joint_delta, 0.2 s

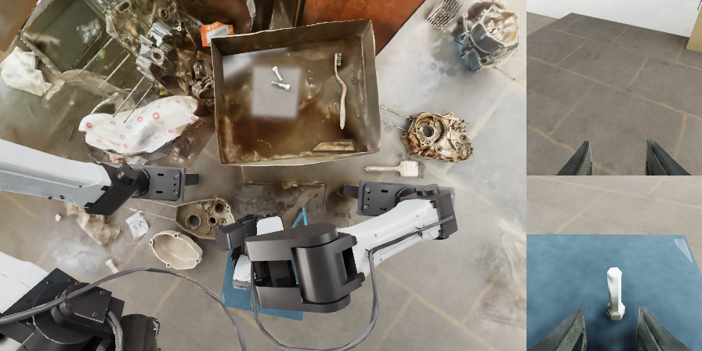R joints 107 152 62 40 -62 -46, -258 43 268, -93 4 -36, 5 100 -2, 34. L joints -131 67 51 -14 46 22, -311 139 646, -94 3 -35, 2 100 1, 35. Camera 39 5 933, -1 3 -100, 7 -100 -3

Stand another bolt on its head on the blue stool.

R482475475504487502501 L500500500500500500501
